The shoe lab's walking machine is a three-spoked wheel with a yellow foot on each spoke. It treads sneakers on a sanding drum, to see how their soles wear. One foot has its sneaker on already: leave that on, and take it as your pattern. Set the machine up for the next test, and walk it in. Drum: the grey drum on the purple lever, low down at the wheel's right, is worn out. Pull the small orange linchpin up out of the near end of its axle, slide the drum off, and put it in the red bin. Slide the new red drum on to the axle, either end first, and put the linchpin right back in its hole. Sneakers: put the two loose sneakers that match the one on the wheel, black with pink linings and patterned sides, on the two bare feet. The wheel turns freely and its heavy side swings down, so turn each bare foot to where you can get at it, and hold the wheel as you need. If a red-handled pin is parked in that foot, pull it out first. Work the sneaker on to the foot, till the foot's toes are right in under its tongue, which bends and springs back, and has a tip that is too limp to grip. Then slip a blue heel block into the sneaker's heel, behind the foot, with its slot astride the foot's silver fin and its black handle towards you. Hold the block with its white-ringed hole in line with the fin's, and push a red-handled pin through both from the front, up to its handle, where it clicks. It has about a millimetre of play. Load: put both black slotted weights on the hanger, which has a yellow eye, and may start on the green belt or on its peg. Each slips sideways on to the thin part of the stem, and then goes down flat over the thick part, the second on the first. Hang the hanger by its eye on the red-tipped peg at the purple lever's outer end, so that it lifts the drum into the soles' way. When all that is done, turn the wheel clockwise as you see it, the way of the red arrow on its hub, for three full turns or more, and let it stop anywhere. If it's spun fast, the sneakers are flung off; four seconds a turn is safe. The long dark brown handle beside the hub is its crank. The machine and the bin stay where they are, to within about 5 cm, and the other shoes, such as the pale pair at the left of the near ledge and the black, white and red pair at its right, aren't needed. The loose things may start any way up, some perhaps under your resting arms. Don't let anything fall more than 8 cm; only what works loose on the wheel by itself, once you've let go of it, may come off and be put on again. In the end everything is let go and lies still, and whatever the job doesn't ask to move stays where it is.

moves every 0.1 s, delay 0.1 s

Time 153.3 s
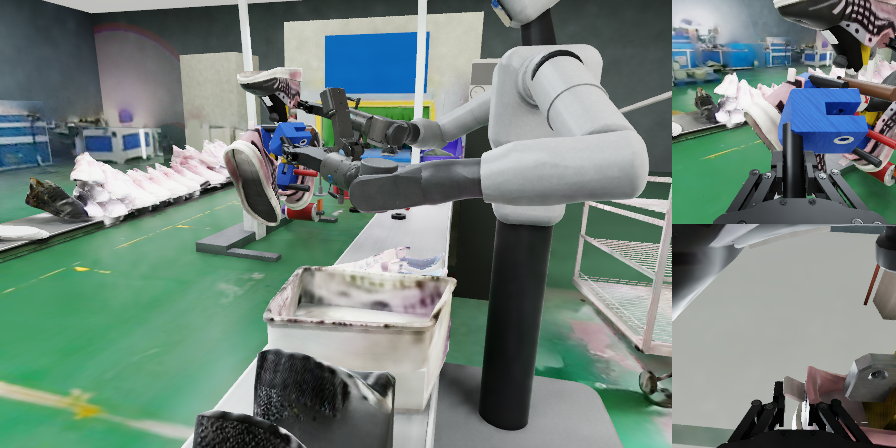C515 R470496571409473531467504406016e581519610 L477519480439484578579500562017e590517396

R506511513494501497500
R505511511492500497500
R504510511491500497500e511513501
R503510511490500497500e511515498
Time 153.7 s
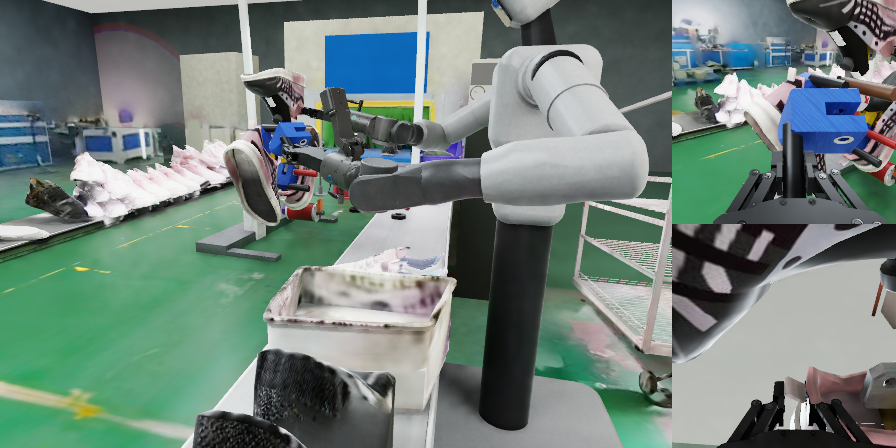C515 R472501574408480533467496406016e585521612 L477519480439484578579500562017e590517396

R503512512489500496500
R502512510489500496500
R502510510489500497500
R502508510491500498500e509513496
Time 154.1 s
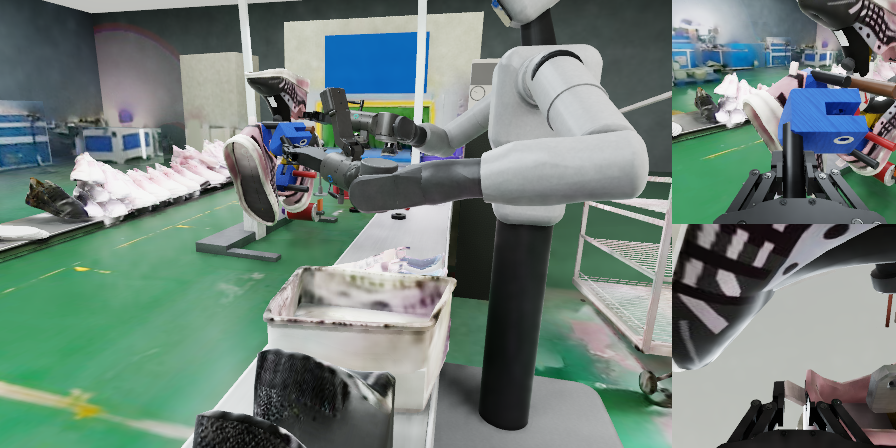C515 R473506577406491534468484407017e588525612 L477519480439484578579500562017e590517396

R502505509494501499500e509514495
R501503507496501499500
R500500505
R500499505
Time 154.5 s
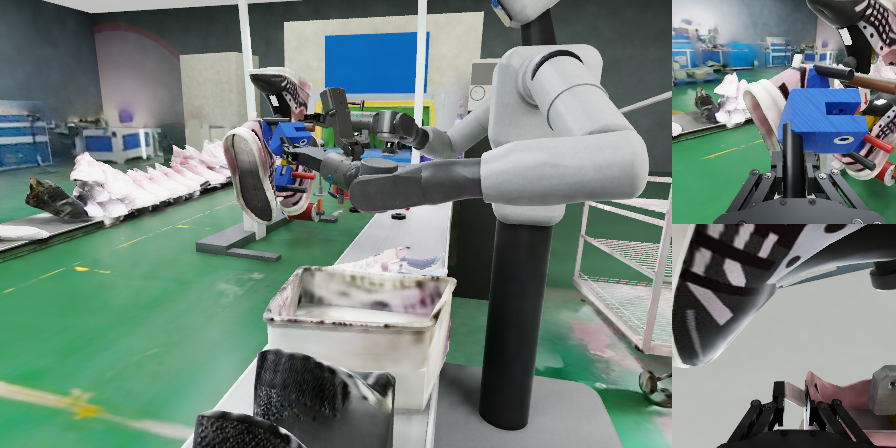C515 R473508578406495534468477408017e590529610 L477519480439484578579500562017e590517396

R500499505
R500499505
R500499505
R500499505
R500499504
R500499504
R500499504
R500499504
R500499504
R500499504
R499509501499500496500
R497519498497499492500
R505520492496498491505
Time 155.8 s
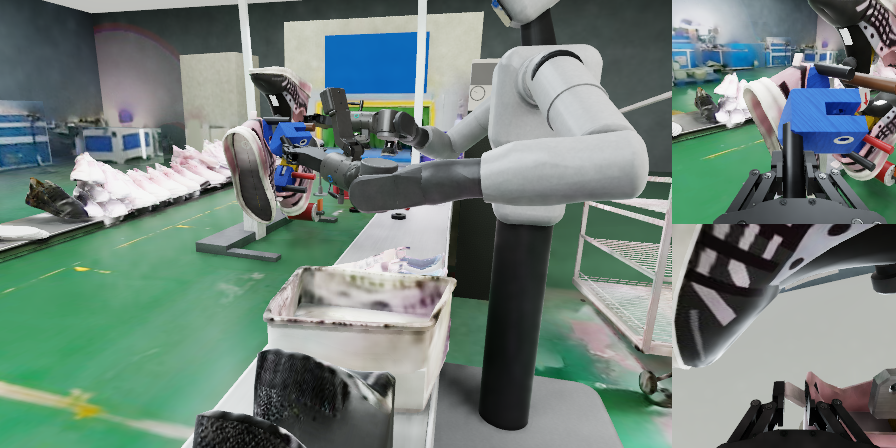C515 R473511579406501533467477408017e591530610 L477519480439484578579500562017e590517396

R513518486497497491505
R526508481499497496500e513517493
R536499480e517521491
R541499475499499502500
